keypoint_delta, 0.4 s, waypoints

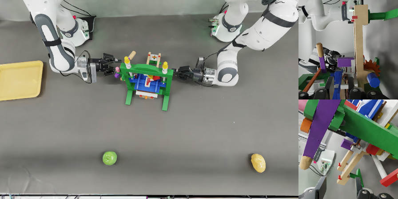R -207 903 517, 95 28 15, -19 87 -46, 43. L 102 942 485, -99 0 17, 0 100 -1, 22. Camera 1061, -4 95 32, 100 4 0

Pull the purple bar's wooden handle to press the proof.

R516476544500422433523447488 L500500500500504500500495500
